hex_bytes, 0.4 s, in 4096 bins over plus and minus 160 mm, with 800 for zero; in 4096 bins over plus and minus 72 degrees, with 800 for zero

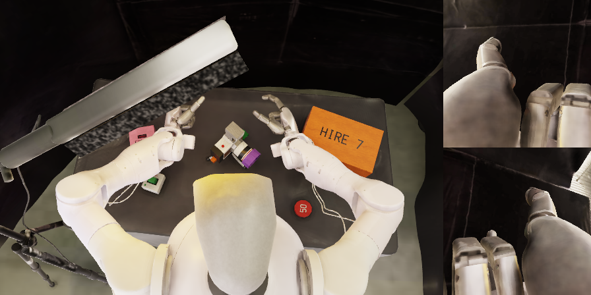R 129 1113 558, -91 1 42, -40 -34 -85, 72, tips -48 -63 200, -46 -148 198, -18 -80 97, 2 -80 89, 20 -86 80. L -84 1074 583, 84 -12 53, -39 54 74, 95, tips -55 52 197, -55 166 194, -16 78 99, 5 79 94, 23 83 83. Camera 1272, -1 94 34, 100 1 0

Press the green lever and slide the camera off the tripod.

8CD88C854799962729DA088A6C97BF88C9A17D9800800800800800800800800800B165E243E7818D943D18F81482D80B8157D3811800800800800800800800800800
